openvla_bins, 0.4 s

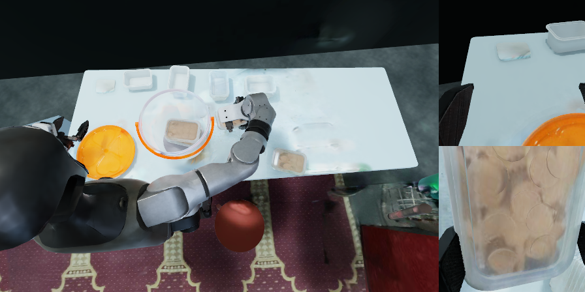R 68 -104 757, -20 5 98, -21 -98 0, 72. L -477 -83 701, 16 -83 53, 99 15 -7, 82. Camera 764, 0 -27 -96

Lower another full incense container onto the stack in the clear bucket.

124 77 74 149 132 186 98 128 128 128 128 128 128 255
